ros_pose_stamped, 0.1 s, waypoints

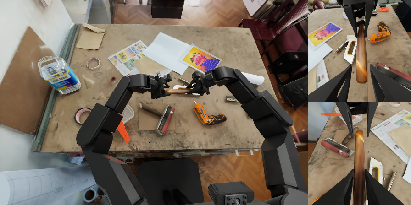R 624 -39 123, -4 72 -69, 100 0 -5, 25. L 625 71 127, 4 -80 -60, -100 -3 -4, 42. Base. Camera 292 190 765, 39 -6 -92, -7 -100 4
right_pose: {position: {x: 0.6241, y: -0.0390, z: 0.1233}, orientation: {x: -0.657, y: -0.645, z: -0.259, w: 0.293}}
right_gripper: {position: 0.0255}
left_pose: {position: {x: 0.6246, y: 0.0710, z: 0.1274}, orientation: {x: 0.635, y: -0.630, z: 0.331, w: 0.301}}
left_gripper: {position: 0.0417}
base: {forward: 0.0000, left: 0.0000, turn_left: 0.000}

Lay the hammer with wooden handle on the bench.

right_pose: {position: {x: 0.6241, y: -0.0391, z: 0.1232}, orientation: {x: -0.655, y: -0.645, z: -0.261, w: 0.295}}
right_gripper: {position: 0.0000}
left_pose: {position: {x: 0.6184, y: 0.0712, z: 0.1330}, orientation: {x: 0.631, y: -0.632, z: 0.328, w: 0.308}}
base: {forward: -0.0001, left: 0.0000, turn_left: 0.000}
